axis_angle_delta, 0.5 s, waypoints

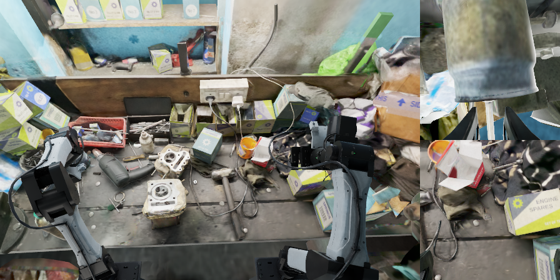R 276 -352 306, 49 1 -87, -1 -100 -1, 98. L 319 582 114, -32 75 -58, -94 -33 9, 22. Camera -98 -24 965, 57 -3 -82, -3 -100 1

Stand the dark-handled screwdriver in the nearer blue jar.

right position: 0.0 0.0 0.0
left position: 1.2 -3.6 4.1; rotation: -0.17 -0.77 0.62 13.3; gripper: 2.3
